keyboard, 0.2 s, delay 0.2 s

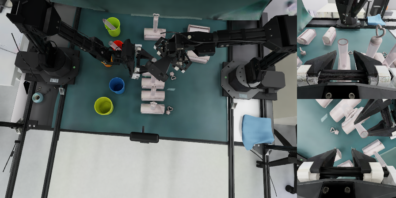R 96 707 309, -3 99 14, -76 -11 64, 37. L 28 778 322, 98 20 -6, -6 0 -100, 42. Camera 901, 1 98 20, 100 -1 0

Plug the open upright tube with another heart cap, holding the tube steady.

R> d11 f5 s2 i1 q8 l1 L> r1
